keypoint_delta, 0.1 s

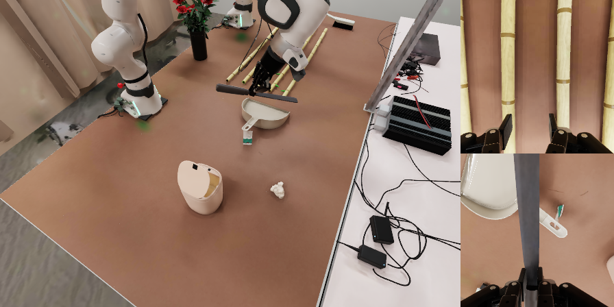R 68 528 690, -44 90 5, 9 10 -99, 17. L 401 699 1424, -2 100 -1, -88 -1 47, 48. Camera 770, -2 79 61, 100 3 0

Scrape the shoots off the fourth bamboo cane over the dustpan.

R500500500501502484498498516 L521504496498500504505500499
